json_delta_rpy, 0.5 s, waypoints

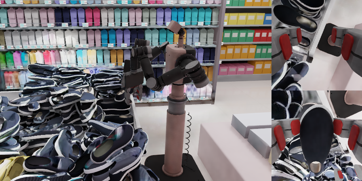R 382 -148 307, 15 15 -98, -85 53 -5, 64. L 370 100 318, -1 -31 -95, -93 -35 12, 84. Camera 525 1774 1015, -10 -93 -34, -99 10 0

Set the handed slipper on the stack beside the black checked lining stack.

{"right": {"position": {"x": 5.3, "y": -1.0, "z": -2.4}, "rotation": {"roll": 1.7, "pitch": 0.2, "yaw": -19.3}, "grip": 0.14}, "left": {"position": {"x": 1.9, "y": -2.3, "z": -6.2}, "rotation": {"roll": 1.0, "pitch": 5.6, "yaw": 15.0}, "grip": 0.81}}
